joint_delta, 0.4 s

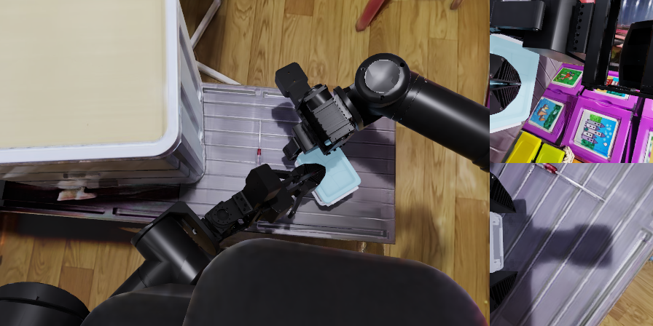R joints -61 -30 82 -91 -134 63 -70, 346 -78 36, 0 0 -100, 57 -82 0, 65. L joints 22 22 -35 -130 4 29 -13, 275 -93 107, 51 -79 -35, -79 -59 17, 0. Camera 146 43 832, 19 2 -98, 8 -100 0

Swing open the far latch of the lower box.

R482500523496500487518489 L491496495517501490500500
